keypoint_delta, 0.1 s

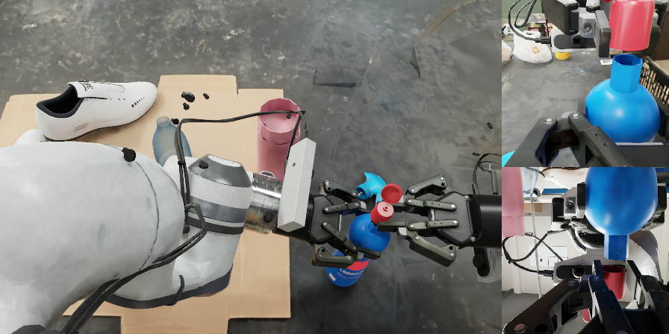R 197 587 246, -99 13 11, -11 -1 -99, 27. L 197 655 243, 96 23 -17, -17 -1 -99, 63. Camera 855, 0 87 49, 100 0 0

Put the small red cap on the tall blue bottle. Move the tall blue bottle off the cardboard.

R502503500496506468503506521 L500500500507500539493500461
